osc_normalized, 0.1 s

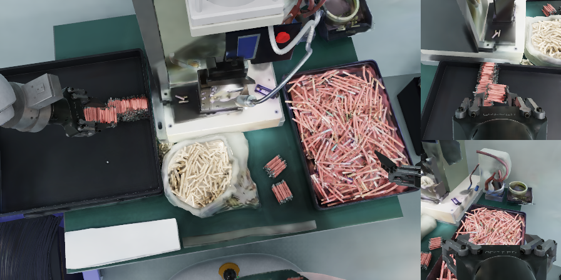R 303 -332 169, 78 24 -57, 29 -96 0, 102. L 465 226 111, 17 -49 -86, -98 -14 -11, 43. Camera 100 65 1012, 29 -5 -95, -16 -99 0

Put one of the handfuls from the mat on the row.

[0.000, 0.000, 0.000, 0.000, 0.000, 0.000, -1.00, 0.019, 0.023, -0.006, 0.005, -0.002, 0.010, 0.50]
